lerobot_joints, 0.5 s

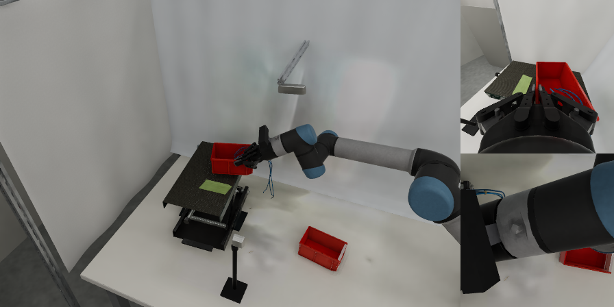R joints -192 -36 47 -156 -67 -20, 999 16 355, 82 22 -53, 30 -95 7, 6. Camera 628 969 1218, 31 -72 -63, -92 -39 -1
{"j1.pos": -192.3, "j2.pos": -35.8, "j3.pos": 46.9, "j4.pos": -156.1, "j5.pos": -67.3, "j6.pos": -19.9, "grip.pos": 8}

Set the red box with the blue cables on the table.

{"j1.pos": -193.8, "j2.pos": -45.0, "j3.pos": 63.5, "j4.pos": -164.1, "j5.pos": -70.8, "j6.pos": -16.8, "grip.pos": 0}
